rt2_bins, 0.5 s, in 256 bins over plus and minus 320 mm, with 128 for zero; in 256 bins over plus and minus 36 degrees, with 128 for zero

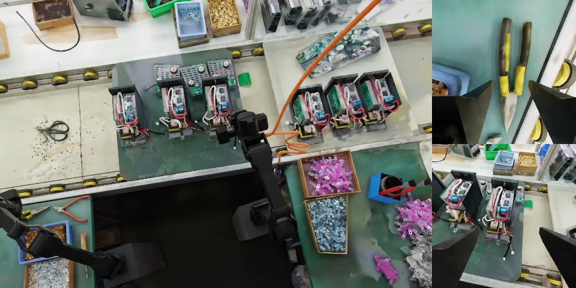R 350 -305 353, 75 -1 -66, 1 -100 2, 86. L 312 631 114, -3 17 -99, 99 15 0, 52. Camera -48 -95 1468, 29 -9 -95, -31 -95 0

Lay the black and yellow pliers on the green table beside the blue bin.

0 128 128 128 128 128 128 0 128 128 140 128 129 128 84
